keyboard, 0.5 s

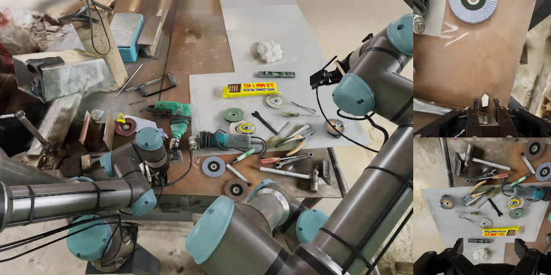R 360 535 539, -1 88 48, -100 -1 -1, 87. L -184 930 414, 0 100 0, 23 0 -97, 29. Camera 969, -1 83 55, 100 1 0

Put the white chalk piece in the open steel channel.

L> f5 x1
